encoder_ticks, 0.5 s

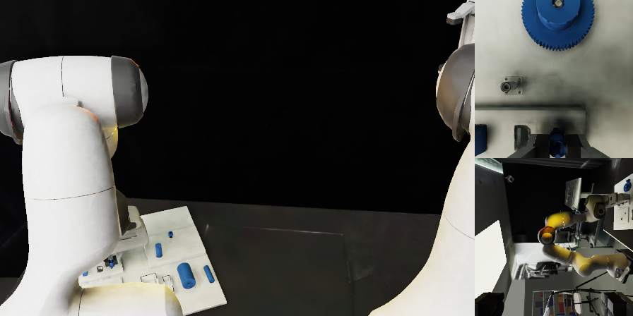R joints 7 6 -44 -95 67 32 17, 401 -310 615, -40 91 -10, 4 -10 -99, 78. L joints 11 25 4 -144 -10 168 48, 432 381 34, 0 0 -100, 37 -93 0, 12. Camera -387 31 880, 84 3 -54, 4 -100 0
2129,2112,1547,966,2813,2416,2246,78,2177,2329,2094,412,1932,3964,2593,12

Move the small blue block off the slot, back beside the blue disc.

2129,2112,1547,966,2813,2416,2246,78,2162,2305,2118,449,1942,3902,2588,3
